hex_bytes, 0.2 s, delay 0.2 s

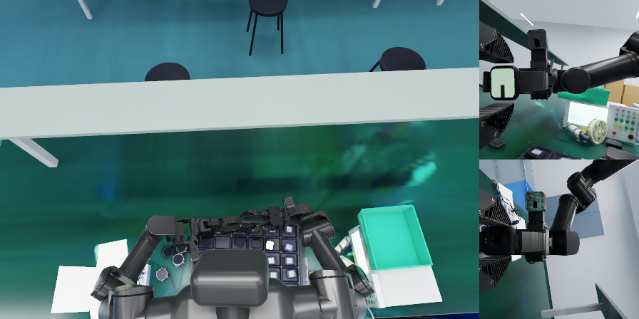R 5 1200 274, -99 0 -16, -15 18 97, 37. L -7 1202 273, 99 1 16, 2 98 -17, 50. Camera 1410, 0 91 42, 100 1 0

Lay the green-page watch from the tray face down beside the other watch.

7EE80A7A47E07DD804C488007FE7CA8008008007FE
